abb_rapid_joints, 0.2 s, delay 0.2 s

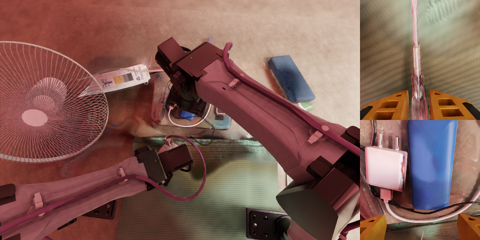R joints 44 129 112 -67 0 57, 331 13 66, 7 7 -99, -22 -97 -9, 64. L joints -61 104 47 -35 0 -36, 128 84 -40, -1 4 -100, -42 -91 -3, 15. Camera 153 1 544, 26 5 -96, 11 -99 -3
T_ROB_R: MoveAbsJ [44.1,129.0,111.5,-66.5,0.0,57.3], vmax, fine, tool0;
T_ROB_R: g_MoveTo 63.7;
T_ROB_L: MoveAbsJ [-60.7,104.1,47.3,-35.3,-0.4,-35.8], vmax, fine, tool0;
T_ROB_L: g_MoveTo 15.1;

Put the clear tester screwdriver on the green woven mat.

T_ROB_R: g_MoveTo 64.3;
T_ROB_L: MoveAbsJ [-60.7,104.1,47.3,-35.3,-0.4,-35.9], vmax, fine, tool0;
T_ROB_L: g_MoveTo 3.3;
